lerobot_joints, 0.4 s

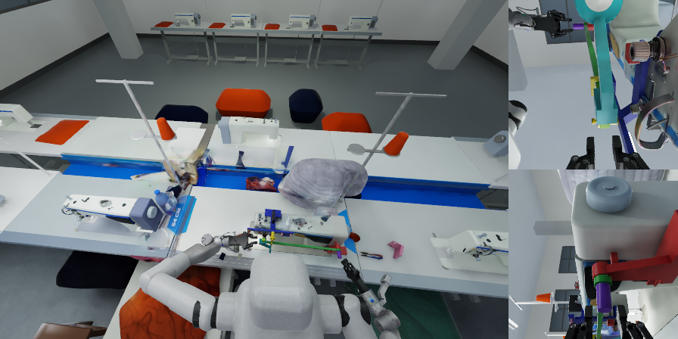R joints -68 19 38 -109 105 46 46, 205 -376 177, 92 40 1, 1 0 -100, 26. L joints -46 62 86 -93 103 39 60, 311 73 205, -5 -98 19, 100 -5 -1, 19. Camera -42 72 1210, 64 0 -77, -1 -100 -1
{"right_j1.pos": -67.8, "right_j2.pos": 19.4, "right_j3.pos": 38.3, "right_j4.pos": -109.3, "right_j5.pos": 105.3, "right_j6.pos": 46.1, "right_j7.pos": 46.4, "right_grip.pos": 38, "left_j1.pos": -46.1, "left_j2.pos": 62.2, "left_j3.pos": 86.4, "left_j4.pos": -92.5, "left_j5.pos": 102.6, "left_j6.pos": 39.2, "left_j7.pos": 60.5, "left_grip.pos": 27}

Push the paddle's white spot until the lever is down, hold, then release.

{"right_j1.pos": -67.8, "right_j2.pos": 19.4, "right_j3.pos": 38.3, "right_j4.pos": -109.3, "right_j5.pos": 105.3, "right_j6.pos": 46.1, "right_j7.pos": 46.4, "right_grip.pos": 37, "left_j1.pos": -46.0, "left_j2.pos": 62.5, "left_j3.pos": 86.1, "left_j4.pos": -92.3, "left_j5.pos": 102.3, "left_j6.pos": 39.4, "left_j7.pos": 60.8, "left_grip.pos": 27}
